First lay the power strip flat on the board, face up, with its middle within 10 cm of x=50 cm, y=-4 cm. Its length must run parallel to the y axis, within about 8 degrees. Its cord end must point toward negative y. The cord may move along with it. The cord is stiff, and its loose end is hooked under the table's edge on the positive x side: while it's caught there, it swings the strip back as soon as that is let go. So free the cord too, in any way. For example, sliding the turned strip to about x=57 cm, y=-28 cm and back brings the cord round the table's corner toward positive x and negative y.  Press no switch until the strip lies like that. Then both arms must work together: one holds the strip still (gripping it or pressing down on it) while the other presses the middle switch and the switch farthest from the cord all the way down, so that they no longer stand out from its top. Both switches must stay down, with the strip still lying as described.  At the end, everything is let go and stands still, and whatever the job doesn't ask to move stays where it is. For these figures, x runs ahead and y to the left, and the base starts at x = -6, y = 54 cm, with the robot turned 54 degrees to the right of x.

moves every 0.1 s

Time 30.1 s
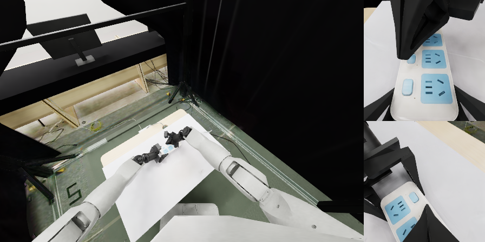C555 R468711348424565492497508600000e561632266 L467719338568550553561501421071e404632223 E500555

R497499496
R497499496
R497500495
R497501495
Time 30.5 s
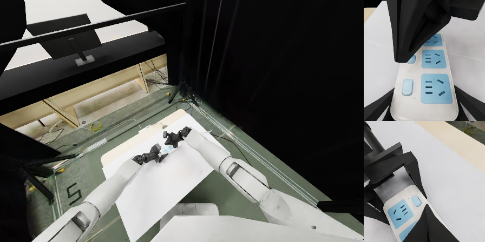C555 R466710346424565493497508600000e561633265 L467719338568550553561501421071e404632223 E500555

R497501496
R497501496
R496500495
R496500495
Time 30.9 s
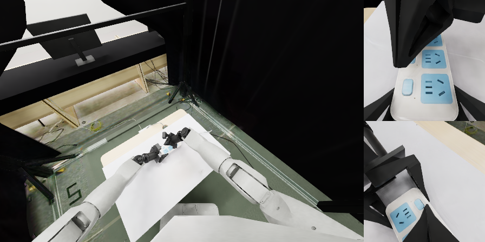C555 R465710345424565493497508600000e561634264 L467719338568550553561501421071e404632223 E500555

R496501495
R495501495e503500501
R495500495e503500501
R496499496
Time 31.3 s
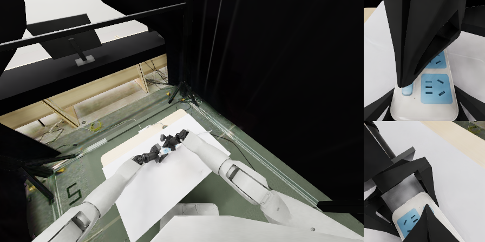C555 R463711341425565491496508600000e561634263 L467719338568550553561501421071e404632223 E500555

R499500501
R499502500
R499503500
R500504500
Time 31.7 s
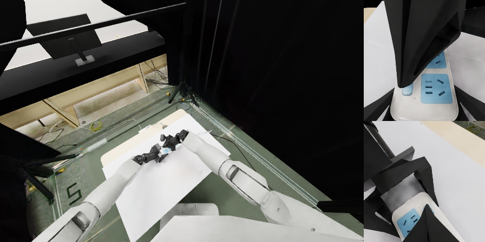C555 R463712341425565492497508600000e561634263 L467719338568550553561501421071e404632223 E500555

R500505501
R499505501
R498505500
R498505500
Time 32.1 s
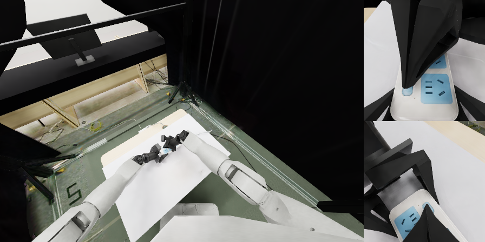C555 R463714342424565492497509600000e560634263 L467719338568550553561501421071e404632223 E500555

R498504500
R499505500
R500500500
R500500500
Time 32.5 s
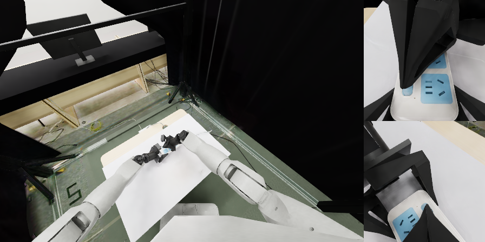C555 R463714342424565492497508600000e559634264 L467719338568550553561501421071e404632223 E500555

hold
hold
hold
R500497500
R500493500
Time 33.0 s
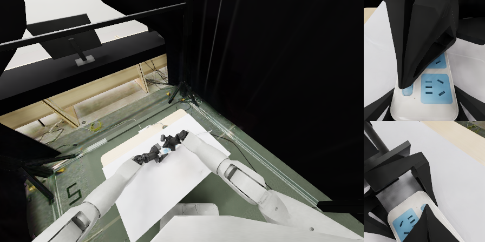C555 R462713342424565493497508600000e560634264 L467719338568550553561501421071e404632223 E500555

R502488500 L500500500500501500521
R505486500 L500500500500501500521
R512484500499502500516 L500500500500500500519
R516481500499503500516
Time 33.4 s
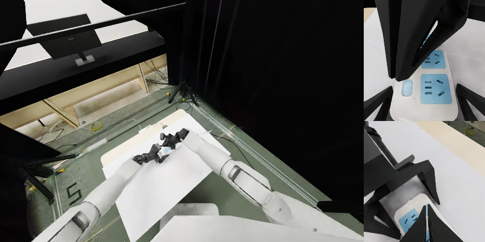C555 R463706342425565494498507600009e565635262 L467719338569551552561501420089e403632222 E500555

R522479500499504501538 L494494496
R526480500500505500526 L488488492
R526483500500505500539 L484481487
R522487499499505500526 L476481486
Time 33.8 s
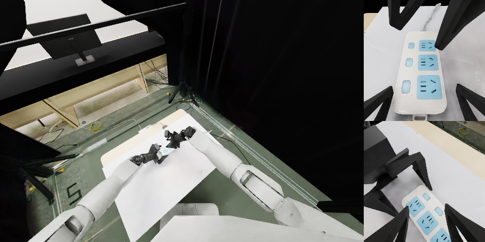C555 R472698343424565498504507600057e575637258 L465714335569549552560500420089e399629219 E500555

R516489499499504500515 L477483487
R517488499499504500526 L481483486
R519485500500504501525 L481480485
R516489500500503501514 L485486488
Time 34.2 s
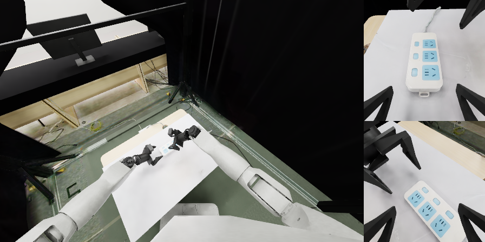C555 R478692343424565502509507599089e581638255 L457706331569550552560501420089e391623214 E500555

R512497499 L491493491
R506498499499502500500 L493496495
R504498499 L495495498
R501499498 L498498499
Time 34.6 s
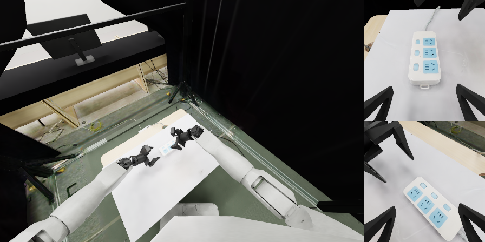C555 R480692343424565504511507599089e583638253 L454704329569550552560501420089e388620212 E500555

hold
hold
hold
hold
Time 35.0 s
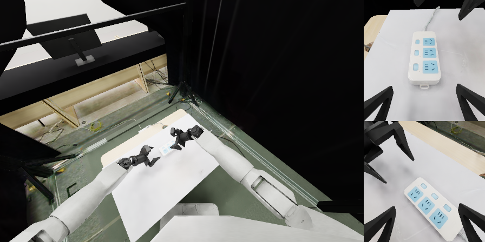C555 R480692343424565503511508599089e583638253 L454704329569550552560501420089e388620212 E500555

hold
hold
hold
hold
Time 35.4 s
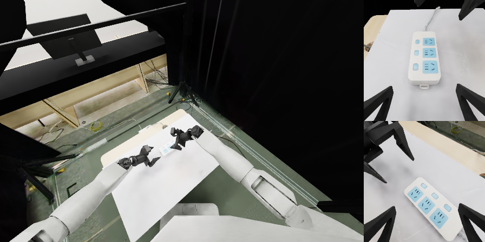C555 R480692343424565503511508599089e583638253 L454704329569550552560501420089e388620212 E500555

hold
hold
hold
hold
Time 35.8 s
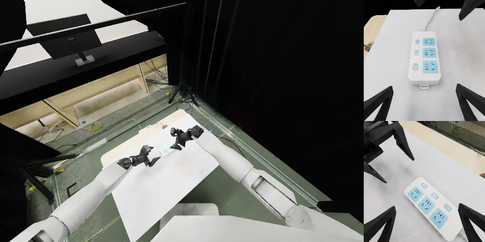C555 R480692343424565503511508599089e583638253 L454704329569550552560501420089e388620212 E500555

hold
hold
hold
hold
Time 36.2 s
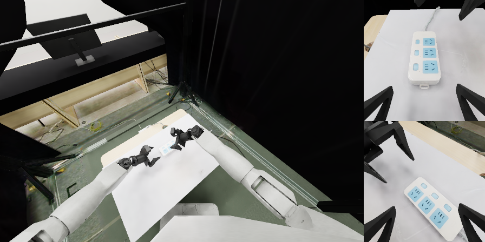C555 R480692343424565503511508599089e583638253 L454704329569550552560501420089e388620212 E500555

done
